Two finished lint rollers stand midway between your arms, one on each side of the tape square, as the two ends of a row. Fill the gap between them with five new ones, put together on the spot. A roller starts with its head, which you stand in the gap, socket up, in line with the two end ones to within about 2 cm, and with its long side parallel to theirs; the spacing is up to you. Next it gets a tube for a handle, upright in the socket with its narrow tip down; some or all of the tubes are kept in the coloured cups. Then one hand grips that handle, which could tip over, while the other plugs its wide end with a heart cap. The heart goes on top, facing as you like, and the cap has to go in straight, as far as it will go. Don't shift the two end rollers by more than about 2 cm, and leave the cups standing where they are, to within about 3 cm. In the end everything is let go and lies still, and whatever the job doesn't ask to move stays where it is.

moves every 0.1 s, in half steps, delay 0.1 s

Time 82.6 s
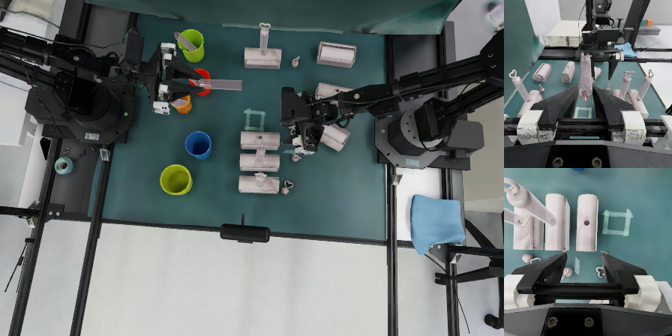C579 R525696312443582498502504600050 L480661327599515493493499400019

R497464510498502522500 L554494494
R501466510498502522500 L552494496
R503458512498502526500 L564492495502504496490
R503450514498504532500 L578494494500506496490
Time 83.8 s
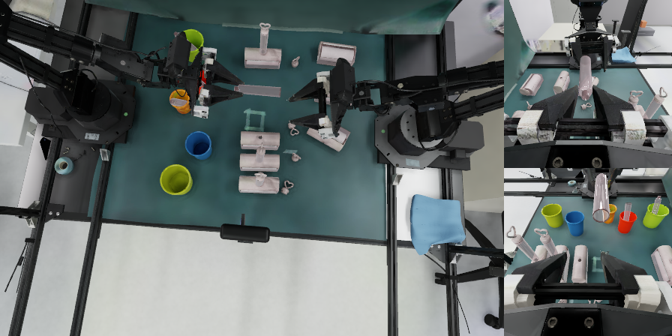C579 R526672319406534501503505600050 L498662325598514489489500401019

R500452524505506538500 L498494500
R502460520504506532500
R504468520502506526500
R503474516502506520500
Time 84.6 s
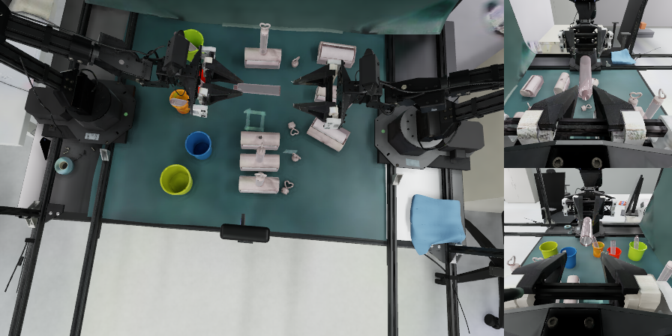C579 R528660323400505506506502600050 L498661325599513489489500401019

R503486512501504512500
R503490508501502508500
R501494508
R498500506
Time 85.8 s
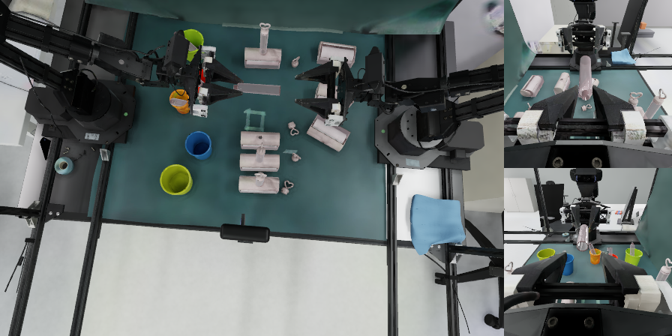C579 R528659325400500508508502600050 L498661325599513489489500401019

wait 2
R478502498500500500494
R460506497500500500494
R454502496
R467494492
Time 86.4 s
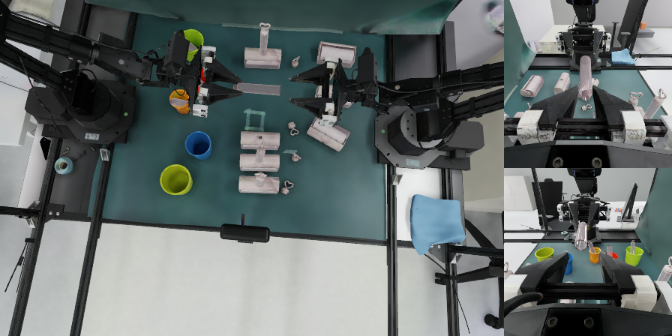C579 R524661326400502509509503600045 L498661325599513489489500401019

R471490492
R471488494
R471488494
R475488494
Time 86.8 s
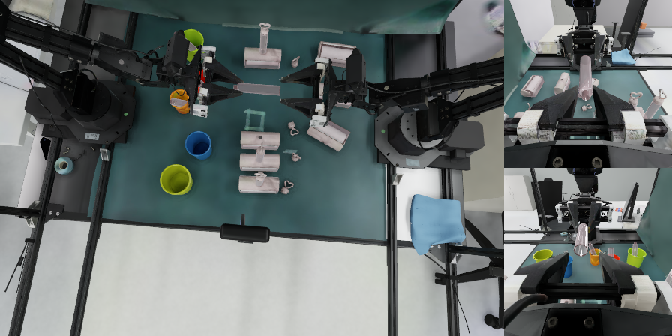C579 R519662326400502509509503600045 L498661325599513489489500401019

R477486494
R479486494
R479488494
R481488493
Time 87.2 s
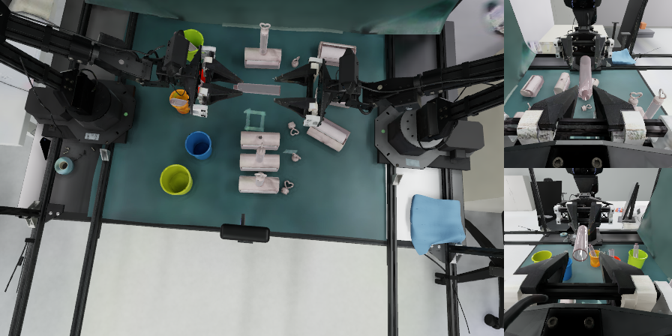C579 R516662326400502509509503600045 L498661325599513489489500401019

R487488493
R491488493
R495486492
R495486492
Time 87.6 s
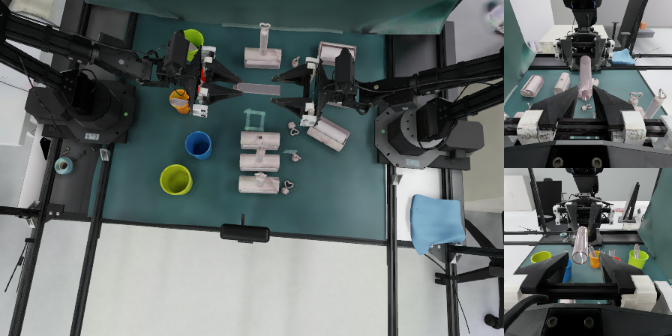C579 R515662326400502509509503600045 L498661325599513489489500401019

R495484492
R497486492
R497488492
R500492496
R500494498
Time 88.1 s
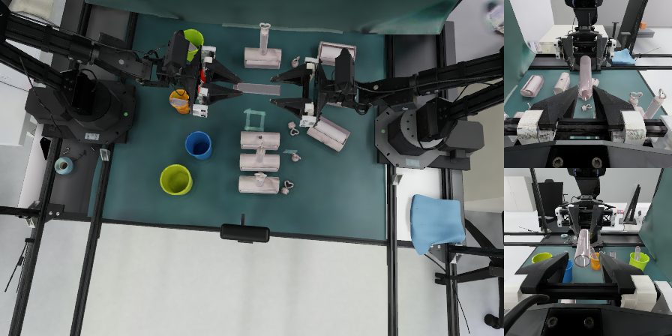C579 R514661325400501508508502600045 L498661325599513489489500401019

R500496500
R500496500
hold
hold
hold
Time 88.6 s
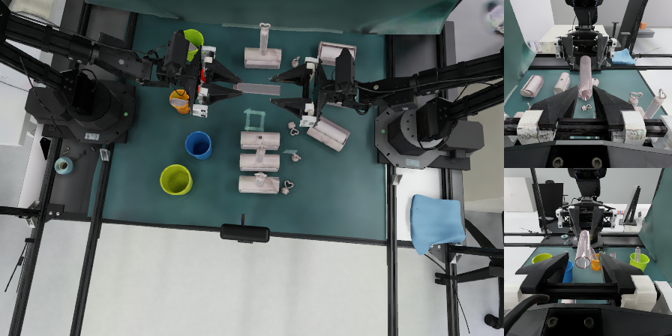C579 R514660325400500508508502600045 L498661325599513489489500401019

hold
R500500500500500500460
R500500500500500500460
R500500500500500500469
R500500500500500500481
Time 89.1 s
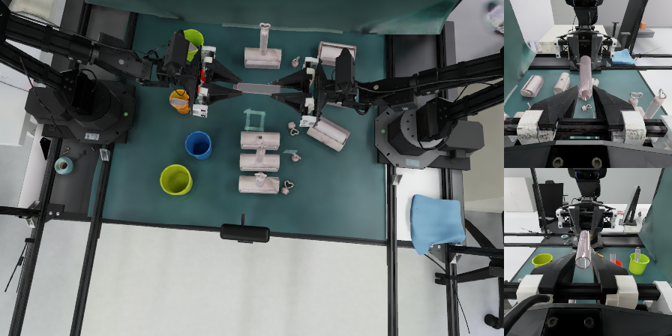C579 R514660325400500508508502600019 L498661325599513489489500401019

R500500500500500500481
R500500500500500500481
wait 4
L500500500500500500524
L500500498500500500524
L500502500500500500519
hold
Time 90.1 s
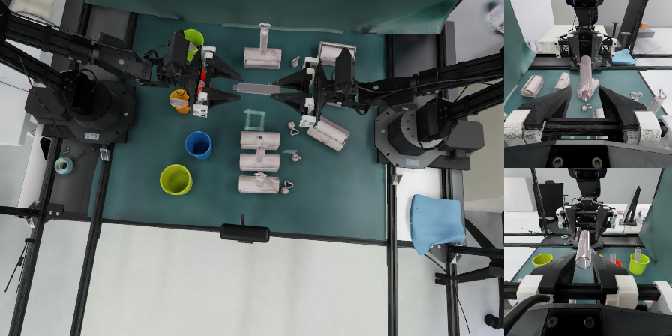C579 R514660325400500508508502600019 L498661325599513490490499401042

hold
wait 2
R494510494499498488490 L470498502
R489520489498496476490 L440500505
R487522487496494472490 L434496505500500502500
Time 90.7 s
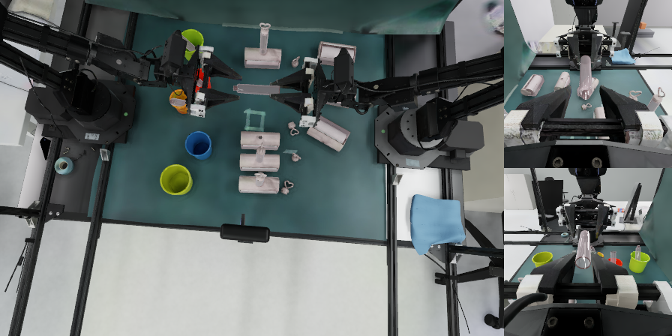C579 R513662325400507507507502600019 L494661325599513489489500401042

R489524485498494470490 L439522495498502506500
R491524485498496468490 L443548486499504510500
R495520484498496472490 L455550485499506510500
R499518486498496472490 L460556477501508510500
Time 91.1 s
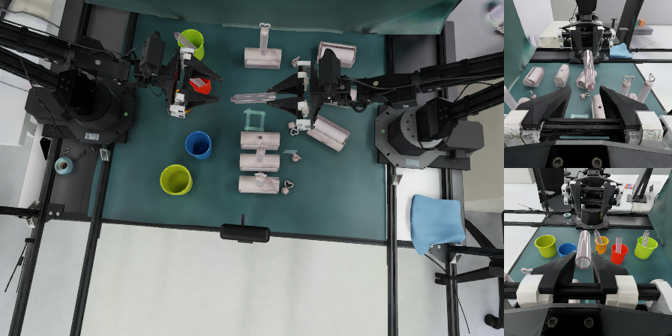C579 R512666322403525504504502600019 L484665325598516488488499401042

R503516488498496472490 L460564475501508510500
R505516488498496472490 L462566473501508510500
R509514487498496472490 L460566473503508512500
R511514487498496470490 L458570473503508512500
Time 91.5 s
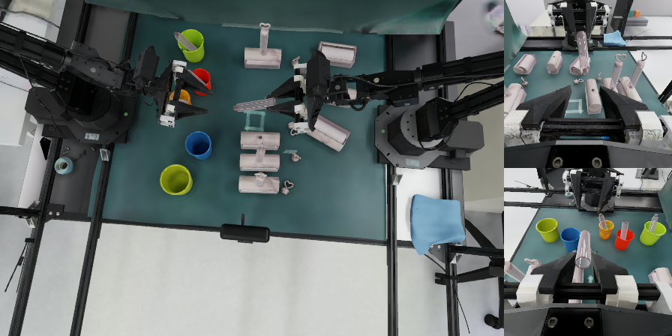C579 R513670320409542501502501600019 L477675321596521484484499401042

R511510487498496470490 L460570475503508512500
R509514485497498466490 L477546484503506508500
R505520484497498462490 L489526493502502506500
R501528484499496456490 L496514498
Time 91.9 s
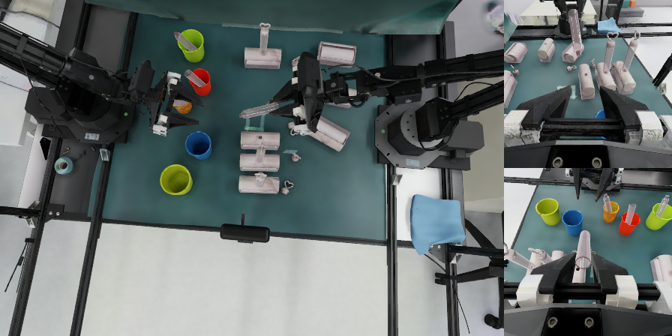C579 R514672318420560500501502600019 L472682318595525481481499402042

R499536486500496454490 L498510496
R503534486500498454490 L498512498
R505534486502498454490 L498512496
R509526485502498454490 L498510498
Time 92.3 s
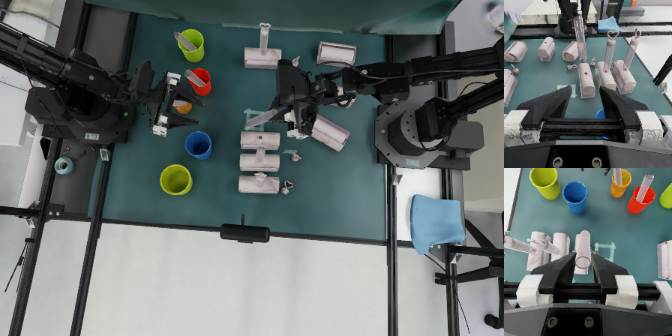C579 R515678315439579498499501600019 L472683318595526481481499402042

R513524487502498454490 L500506498
R511524491501500466490
R508526493500500480490
R504522498499502490490
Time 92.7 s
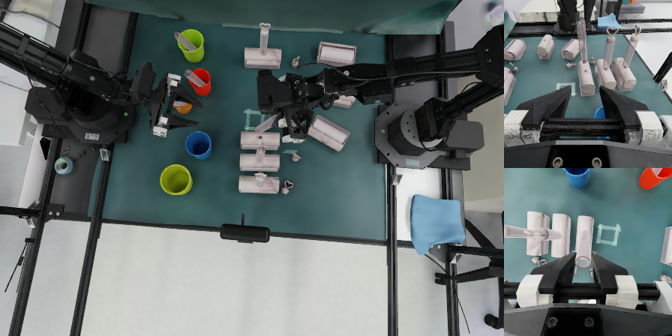C579 R517682313457590499497500600019 L472684318594527481480499402042

R502520498499502492490
R502520498499500492490
R502520496500500494490
R502520498500502494490
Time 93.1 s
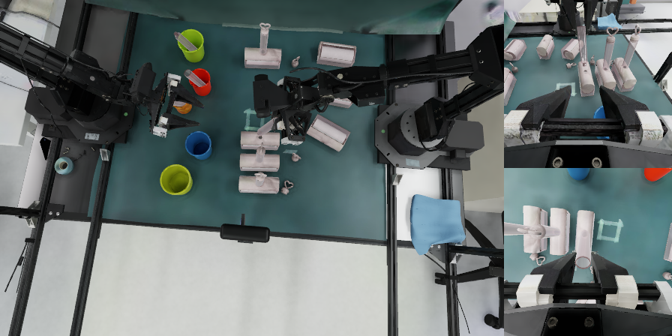C579 R517685313461592499498500600019 L472684318595527481480499402042

R502516498
R502512498
R502508500
R502506498
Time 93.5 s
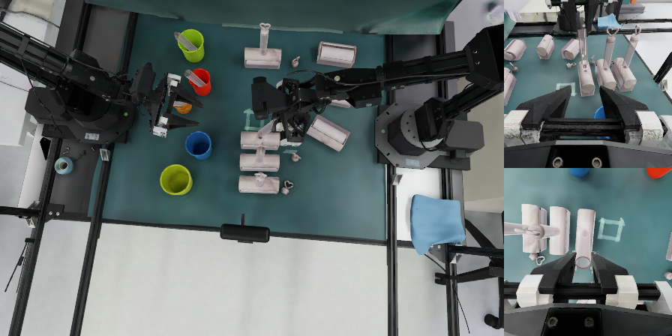C579 R517686313462593499498500600019 L472684318595527481481499402042

R502506500
R502506500
R502504500
R502504500
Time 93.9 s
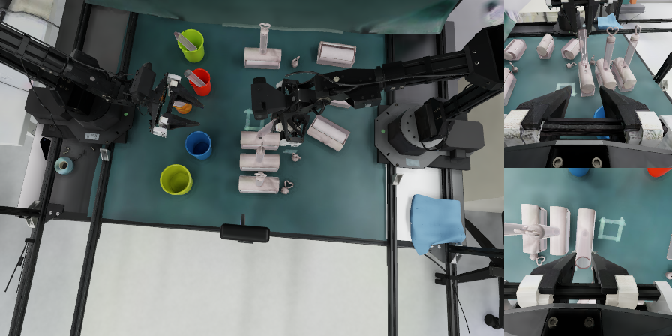C579 R517687313462593499498500600019 L472684318595527481481499402042

R504502500
hold
R502508498
R504514496500498500490
R504518494
R504520496
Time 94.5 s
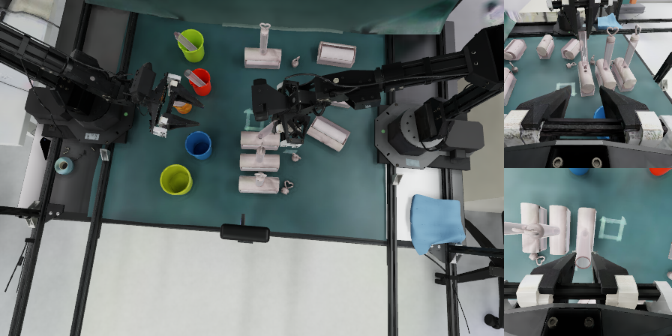C579 R518689312463593499498500600019 L472684318595527481481499402042

R502514498
R502512498
R500510500
R500512500
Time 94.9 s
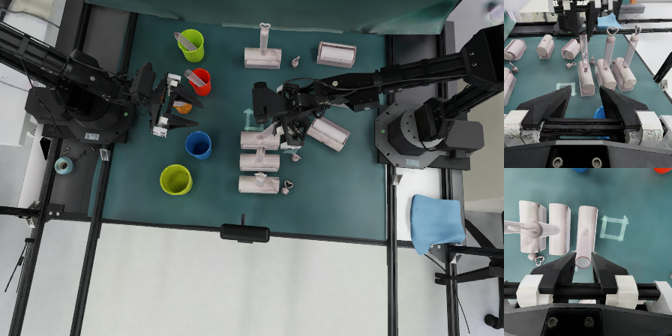C579 R518690312462593499497500600019 L472684318595527481481499402042

R502514500
R506514500
R510510499
R512510501
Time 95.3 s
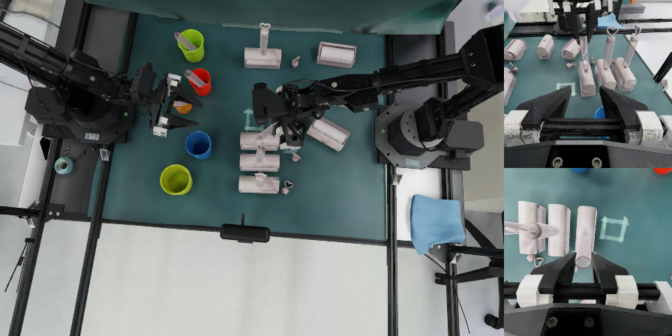C579 R518691312462592499497500600019 L472684318595527481481499402042

R514510501
R512508499
R512508499
R510508499
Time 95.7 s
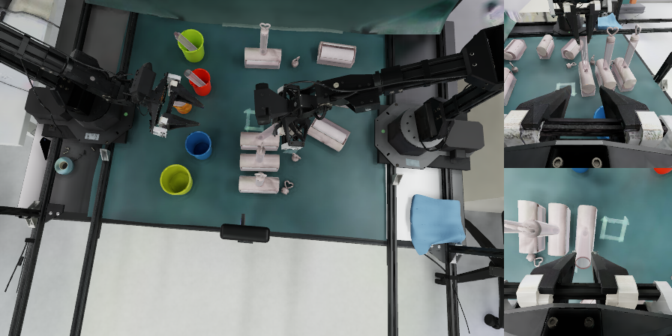C579 R518692312461592499497500600019 L472684318595527481481499402042

R510508499
R510508499
R508508501
R506506502
R504506502
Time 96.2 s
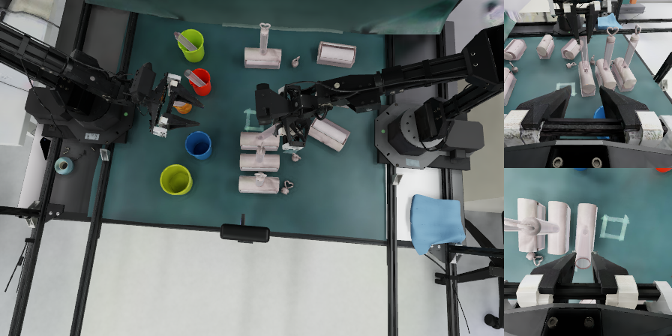C579 R519692312462592499497500600019 L472684318595527481481499402042

R502504502
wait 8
R492502499501498490490
R484500499502498478490
R476498498502498470490
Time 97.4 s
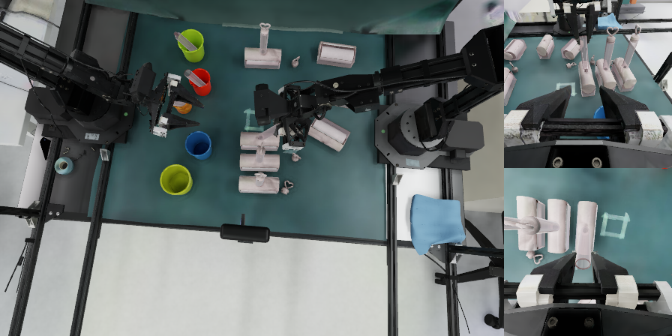C579 R519692312467594499497500600019 L472684318595527481481499402042

R474498500504500468490
R482500499502500480490
R484502501503500482490
R482502499501498482490
